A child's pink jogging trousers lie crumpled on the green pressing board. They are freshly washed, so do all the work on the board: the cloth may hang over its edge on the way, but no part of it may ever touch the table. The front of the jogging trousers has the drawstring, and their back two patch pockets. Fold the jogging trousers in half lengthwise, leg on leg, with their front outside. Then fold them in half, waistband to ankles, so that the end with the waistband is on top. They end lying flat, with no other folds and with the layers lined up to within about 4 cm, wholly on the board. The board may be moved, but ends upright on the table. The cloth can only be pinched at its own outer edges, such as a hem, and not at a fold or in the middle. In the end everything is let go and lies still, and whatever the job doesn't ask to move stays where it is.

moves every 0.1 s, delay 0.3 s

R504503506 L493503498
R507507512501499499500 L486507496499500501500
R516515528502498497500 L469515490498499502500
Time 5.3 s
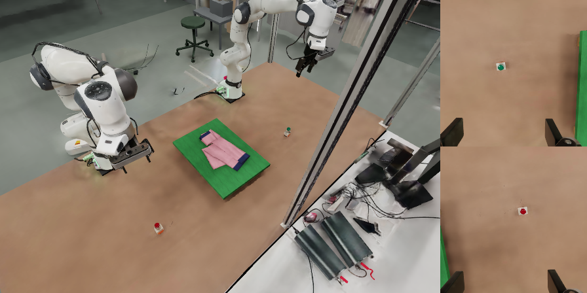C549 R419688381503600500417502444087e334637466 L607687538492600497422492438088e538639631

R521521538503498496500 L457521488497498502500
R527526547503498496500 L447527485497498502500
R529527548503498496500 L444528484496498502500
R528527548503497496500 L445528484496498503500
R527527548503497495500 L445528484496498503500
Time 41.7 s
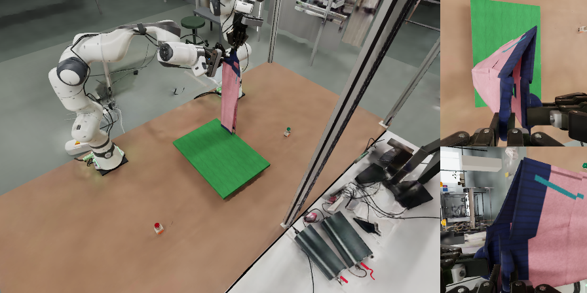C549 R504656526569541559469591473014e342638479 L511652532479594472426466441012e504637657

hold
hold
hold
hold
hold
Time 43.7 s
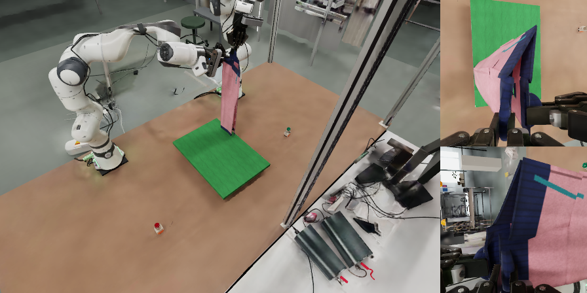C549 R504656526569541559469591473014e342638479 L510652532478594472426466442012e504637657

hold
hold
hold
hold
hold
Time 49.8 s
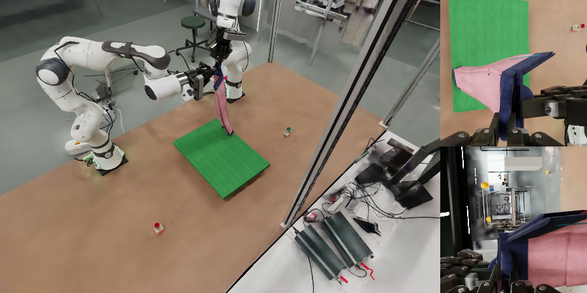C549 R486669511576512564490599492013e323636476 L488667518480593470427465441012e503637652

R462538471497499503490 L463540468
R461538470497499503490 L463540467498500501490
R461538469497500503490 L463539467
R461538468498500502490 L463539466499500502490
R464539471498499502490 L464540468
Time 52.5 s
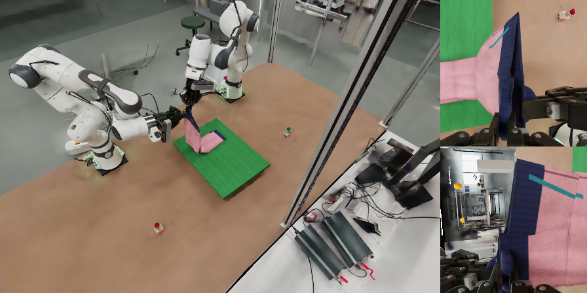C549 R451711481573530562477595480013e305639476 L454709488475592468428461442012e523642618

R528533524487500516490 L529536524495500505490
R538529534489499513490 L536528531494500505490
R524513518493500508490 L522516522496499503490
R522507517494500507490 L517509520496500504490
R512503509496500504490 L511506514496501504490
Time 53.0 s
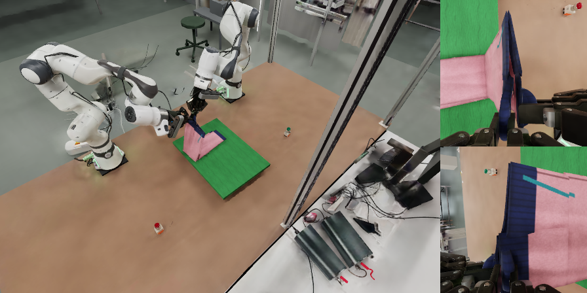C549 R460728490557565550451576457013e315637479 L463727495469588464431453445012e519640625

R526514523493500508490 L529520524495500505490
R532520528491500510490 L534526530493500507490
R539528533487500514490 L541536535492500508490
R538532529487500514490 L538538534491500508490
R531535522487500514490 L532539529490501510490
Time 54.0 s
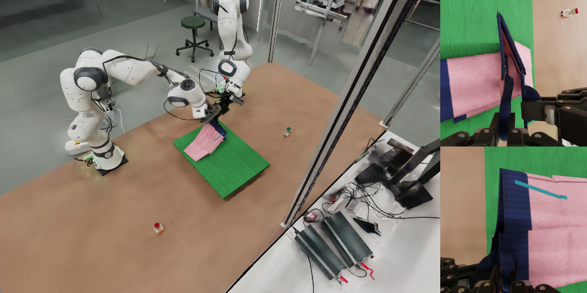C549 R485751514527593526431537438013e359645478 L488753521448567447446426460012e509637645

R511527506493501506490 L511531507495500503490
R510525505494501505490 L510530507496500504490
R508518503496500503490 L508522505497500503490
R506511501497500502490 L505513503
R502502499 L502504500
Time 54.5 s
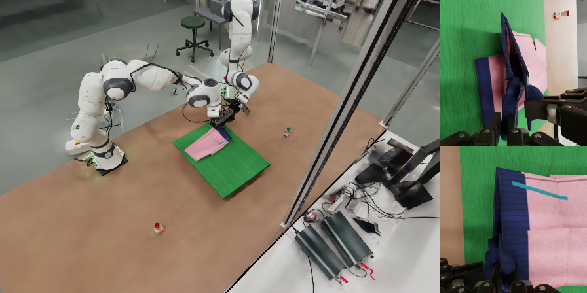C549 R492770520509599510426514434013e379658482 L497773528439552440456415470012e523638629

R501498499
L502501501
R500499498 L502501501
R500498499 L502501501
hold
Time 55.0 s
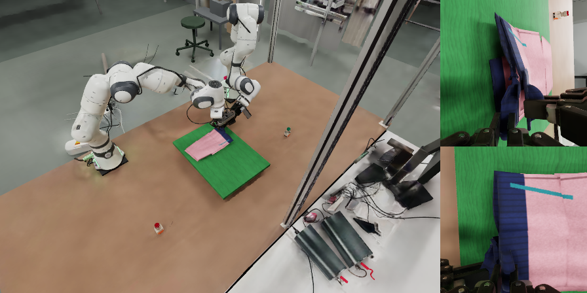C549 R494774521506600507426510434013e383663484 L498778529438549439458413472012e530640623

hold
hold
R500500500499500500514 L500500501500500500514
R501500500500500500508 L500500500500500500510
R500500501500500500508 L500500500500500500510
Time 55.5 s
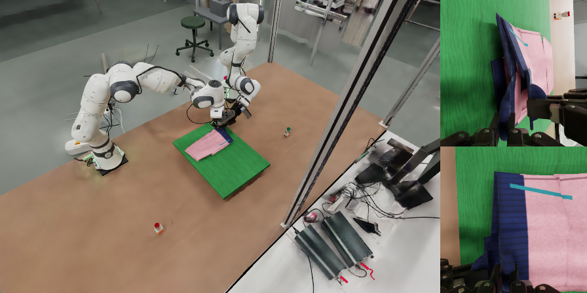C549 R494774521507600507426509434013e383662484 L498778529438550439458414472012e530640623

hold
hold
hold
hold
hold
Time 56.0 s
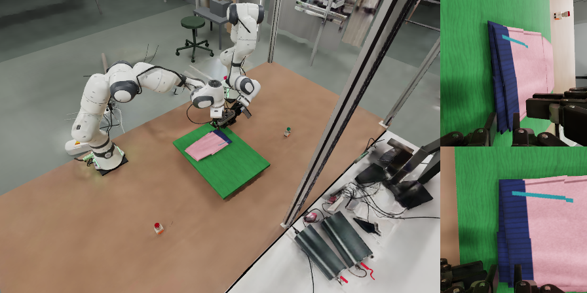C549 R494774521507600506426509434021e383662484 L498778529438550439458414472022e530640624

hold
hold
hold
hold
hold
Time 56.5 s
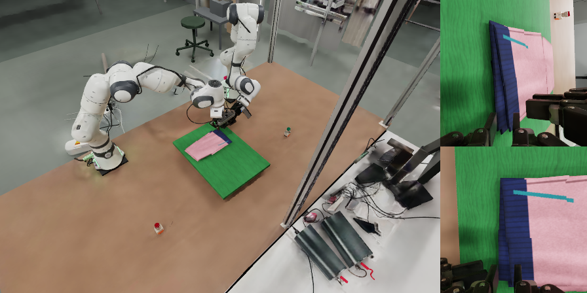C549 R494774521507600506426509434021e383662484 L498778529438550439458414472022e530640624

hold
R500495499 L504497504
R499491498 L507494507
R495478495500500500512 L515485516500501501512
R492469494500500500512 L520479522500501501512
R483456487500500500516 L521469521506500496517
R477450482500500500507 L514463517512500491508
R472446477500500500512 L508455509515501487512
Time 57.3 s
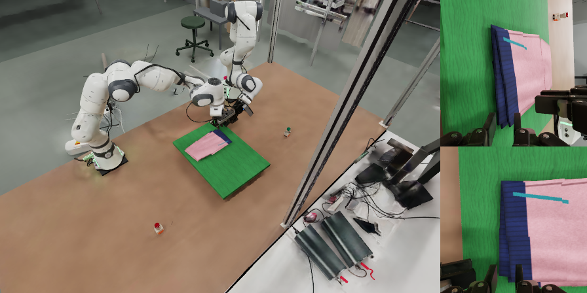C549 R494768520507600506426509434028e380660484 L503774532438550439458414472028e525639630

R471445477500500501506 L507455509516501488505
R473450479500500501510 L510461509516500489509
R475453480500500500505 L509462507515500490505
R482469487500500500505 L506473506510500493506
R488481492 L504484505507501496500
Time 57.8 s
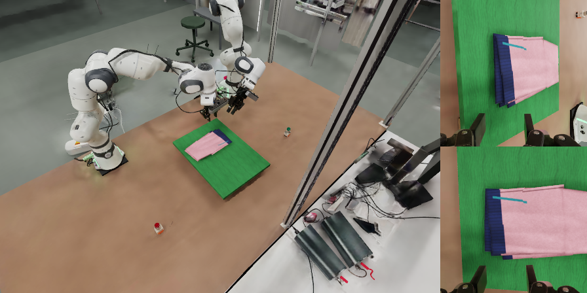C549 R482741510507600506426509434046e363647480 L510754539449572452444430455046e501638658

R496496497 L502497503503500499500
R499499498
hold
hold
hold
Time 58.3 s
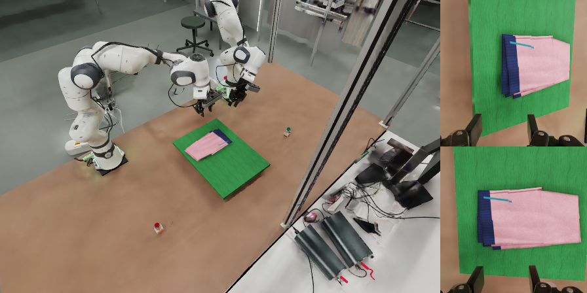C549 R476729505507600506426509434051e354642479 L512744541456582462438442447053e494641665

hold
hold
hold
hold
hold
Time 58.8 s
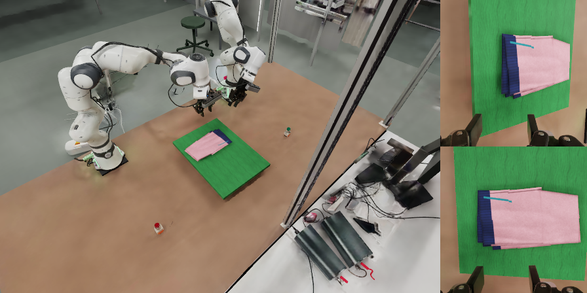C549 R475729505507600506426509433051e354642479 L512744541456581462438442447053e494641665

hold
hold
hold
hold
hold
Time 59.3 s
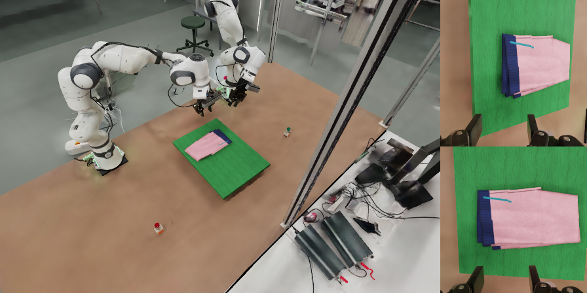C549 R475729505507600506426509434051e354642479 L512744541456581462438442447053e494641665

hold
hold
hold
hold
hold
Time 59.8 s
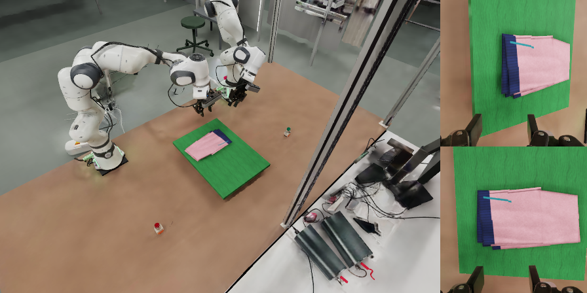C549 R475729505507600506426509434051e354642479 L512744541456581462438442447053e494641665

done
